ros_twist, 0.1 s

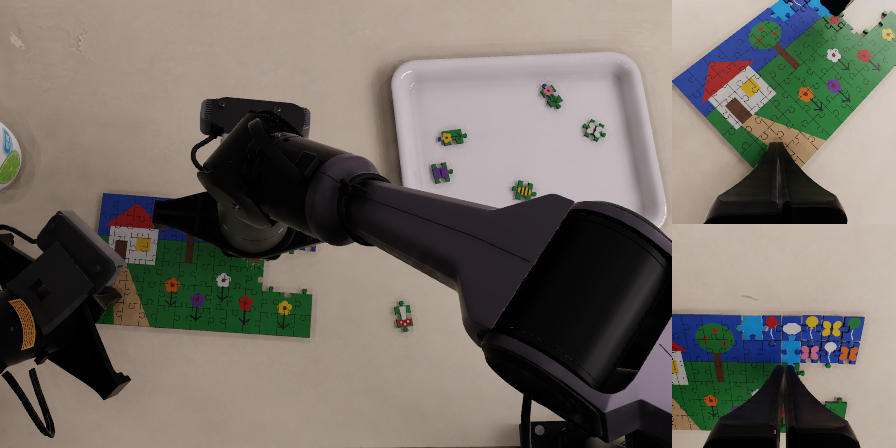R 207 8 30, 1 1 -100, -3 -100 -1, 0. L 150 136 15, 33 -41 -85, -74 -67 3, 0. Camera -6 4 836, 28 -9 -96, 2 -100 9

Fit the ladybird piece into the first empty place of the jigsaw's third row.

right_twist: {linear: {x: 0.022, y: 0.008, z: -0.003}, angular: {x: 0.00, y: 0.00, z: 0.00}}
right_gripper: {position: 0.000}
left_twist: {linear: {x: 0.000, y: 0.000, z: 0.000}, angular: {x: 0.00, y: 0.00, z: 0.00}}
left_gripper: {position: 0.000}
